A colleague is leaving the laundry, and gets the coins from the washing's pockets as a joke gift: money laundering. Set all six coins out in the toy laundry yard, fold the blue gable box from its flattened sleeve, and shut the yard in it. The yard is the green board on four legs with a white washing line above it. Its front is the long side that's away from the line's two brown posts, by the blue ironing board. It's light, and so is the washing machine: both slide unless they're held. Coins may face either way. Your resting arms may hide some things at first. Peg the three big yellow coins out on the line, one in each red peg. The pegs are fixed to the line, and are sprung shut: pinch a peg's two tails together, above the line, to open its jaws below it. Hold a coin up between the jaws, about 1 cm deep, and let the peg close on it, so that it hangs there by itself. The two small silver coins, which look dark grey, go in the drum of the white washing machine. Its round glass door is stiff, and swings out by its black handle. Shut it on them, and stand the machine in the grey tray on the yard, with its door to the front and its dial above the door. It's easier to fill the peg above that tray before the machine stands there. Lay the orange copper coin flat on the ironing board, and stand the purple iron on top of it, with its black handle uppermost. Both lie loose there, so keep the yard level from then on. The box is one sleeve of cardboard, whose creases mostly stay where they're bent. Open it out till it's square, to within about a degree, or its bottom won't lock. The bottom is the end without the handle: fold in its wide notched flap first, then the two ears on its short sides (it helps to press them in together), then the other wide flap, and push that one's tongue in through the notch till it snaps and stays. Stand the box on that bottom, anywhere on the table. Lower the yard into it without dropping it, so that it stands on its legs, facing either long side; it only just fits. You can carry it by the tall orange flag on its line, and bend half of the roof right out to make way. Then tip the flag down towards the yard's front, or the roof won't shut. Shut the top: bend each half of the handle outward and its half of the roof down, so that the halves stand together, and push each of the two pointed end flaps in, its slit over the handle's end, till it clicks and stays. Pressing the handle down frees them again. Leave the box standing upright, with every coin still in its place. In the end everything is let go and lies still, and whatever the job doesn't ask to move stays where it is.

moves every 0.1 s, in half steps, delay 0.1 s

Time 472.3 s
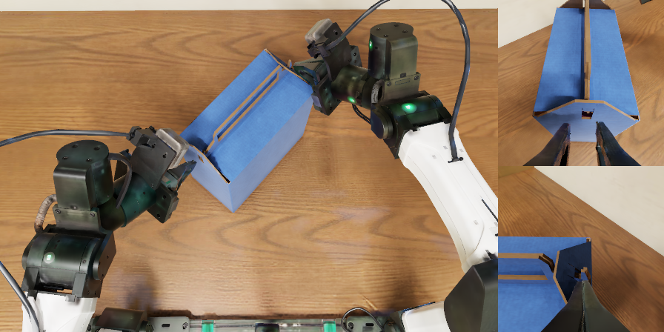C571 R519658349432548555564501577000 L475655305555553564577497436022

L499506498
L499506498
L499506498
L499506498
L499506498
L499506498
L499504498
L499504498
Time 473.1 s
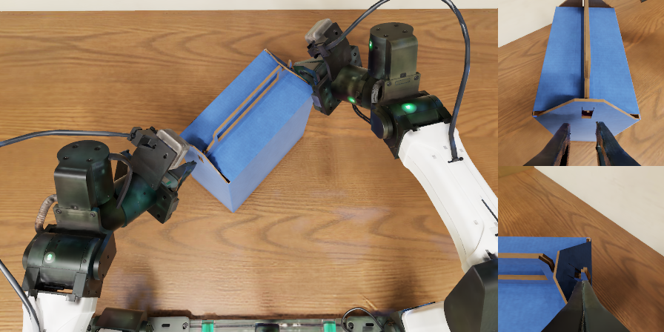C571 R519658349432548555564501577000 L475655305555553564577498436022

hold
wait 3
L507502506
L512504512
L517504521
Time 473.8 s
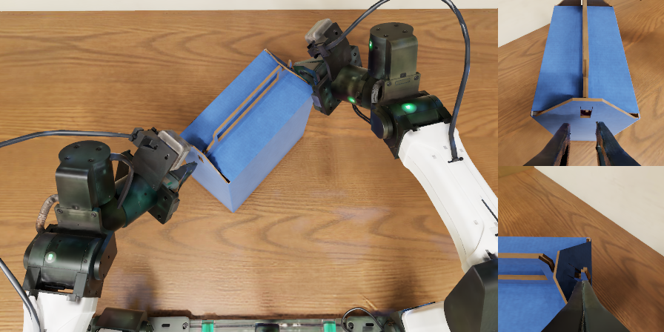C571 R519658349432548555564501577000 L476655305556553564576499435022

L516504525
L516506528497494499500
L515500526497494499500
L508498521497494499500
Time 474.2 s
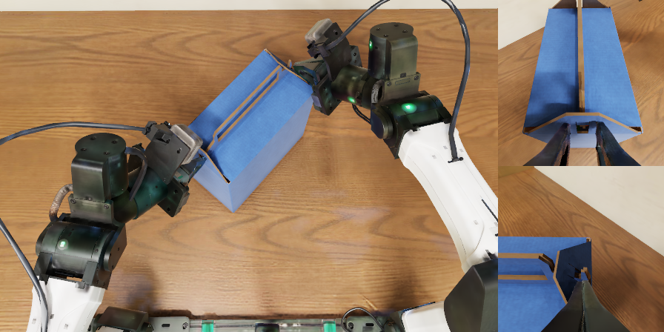C571 R519658349432548555564501577000 L479657308556554563575500433022

L507494519499494498500
L508490521501494497500
L510490522503494496500
L510492522501494497500
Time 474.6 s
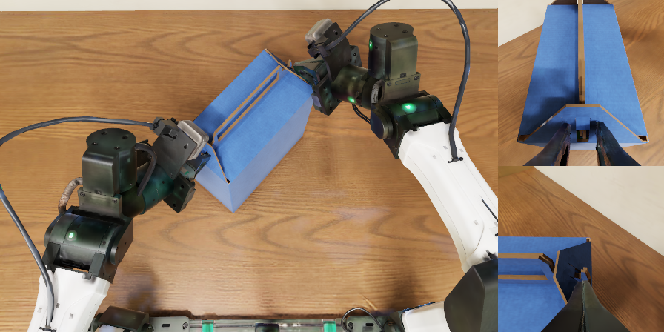C571 R519658349432548555564501577000 L480658310555555563575500434022

L509496520500496496500
L506498517
L504496514
L502496510
